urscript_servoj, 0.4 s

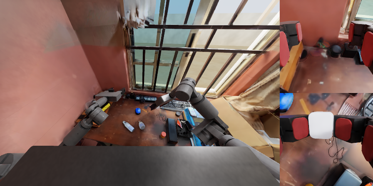R joints 149 -94 44 85 32 -105 -150, 630 -173 147, 37 17 -91, 42 -91 0, 7. L joints -99 -93 136 -110 36 68 -44, 795 238 235, 90 -9 -43, -10 -100 1, 106. Torso joints 582. Base. Head 0 43. Camera 134 -1 796, 73 0 -68, 0 -100 0
servoj([2.6010, -1.6391, 0.7738, 1.4859, 0.5571, -1.8367, -2.6227]) # right
rq_move(239) # right
servoj([-1.7362, -1.6196, 2.3817, -1.9170, 0.6366, 1.1899, -0.7691]) # left
rq_move(0) # left
set_torso([0.582])
set_base([0.000, 0.000, 0.0000])
set_head([-0.0001, 0.7497])

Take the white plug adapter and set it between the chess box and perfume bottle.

rq_move(255) # right
set_base([0.019, -0.005, -0.0194])
set_head([-0.0002, 0.7479])
